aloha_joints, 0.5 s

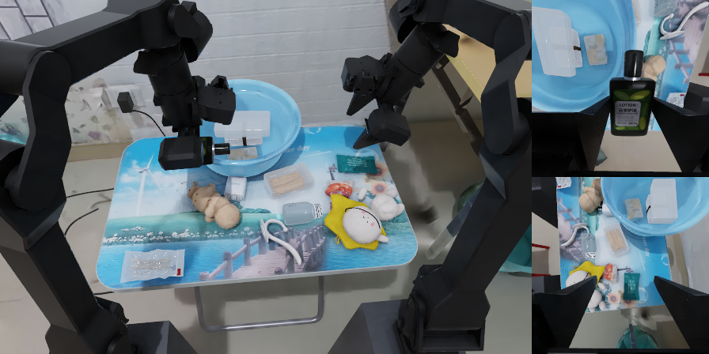R joints -5 103 88 -74 -24 -88, 337 -187 146, 3 40 -92, 99 -11 -1, 85. L joints -20 103 89 -74 2 70, 319 106 136, 2 -5 -100, -100 1 -2, 51. Camera -97 9 578, 61 -4 -79, -8 -100 -1
[-0.355, 1.806, 1.556, -1.285, 0.035, 1.227, 0.59, -0.079, 1.803, 1.534, -1.300, -0.416, -1.535, 0.99]

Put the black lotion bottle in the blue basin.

[-0.438, 2.158, 2.080, -1.433, 0.057, 1.224, 0.53, -0.079, 1.803, 1.534, -1.300, -0.415, -1.535, 0.99]
